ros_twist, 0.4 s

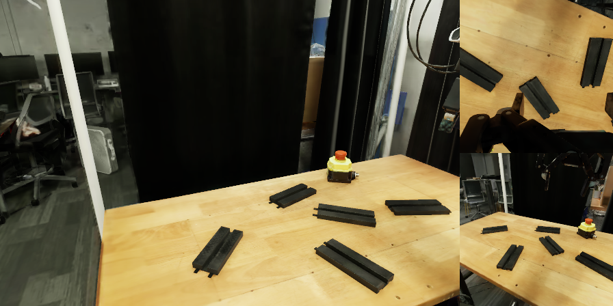R 329 -209 293, 11 15 -98, -10 99 13, 83. Camera 88 495 480, 79 -51 -35, -55 -83 -3

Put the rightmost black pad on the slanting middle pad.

twist: {linear: {x: 0.041, y: -0.070, z: -0.082}, angular: {x: -0.06, y: 0.02, z: 0.34}}
gripper: {position: 0.083}
